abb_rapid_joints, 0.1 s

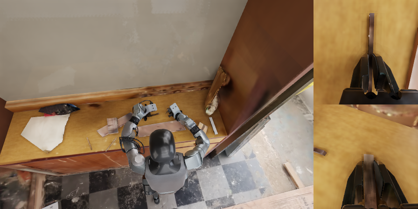R joints -51 -39 28 5 49 40 2, 401 -82 825, 72 44 -53, 51 -86 0, 15. L joints -88 36 -63 38 -18 39 -68, 372 65 826, 8 -40 -91, -98 -19 0, 6. Camera -130 32 1907, 48 -2 -88, -8 -100 -2
T_ROB_R: MoveAbsJ [-51.1,-38.9,28.1,5.1,49.2,39.7,2.3], vmax, fine, tool0;
T_ROB_R: g_MoveTo 15.2;
T_ROB_L: MoveAbsJ [-88.3,35.6,-63.2,38.1,-18.2,38.7,-67.6], vmax, fine, tool0;
T_ROB_L: g_MoveTo 6.0;

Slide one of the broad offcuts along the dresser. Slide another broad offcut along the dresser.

T_ROB_R: g_MoveTo 0.0;
T_ROB_L: MoveAbsJ [-88.2,35.9,-62.8,37.7,-18.4,38.6,-67.7], vmax, fine, tool0;
T_ROB_L: g_MoveTo 0.0;
